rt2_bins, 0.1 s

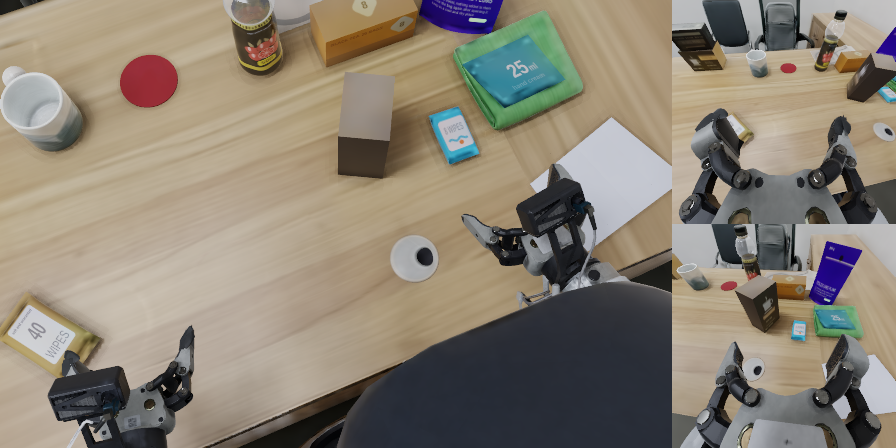R 356 -255 191, 96 11 -26, 12 -99 0, 120. L 356 228 217, 95 -18 -25, -17 -98 3, 120. Camera 180 49 1039, 25 -10 -96, -39 -92 0

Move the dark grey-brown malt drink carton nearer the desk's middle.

0 128 128 133 128 128 128 0 128 128 128 128 128 128 0
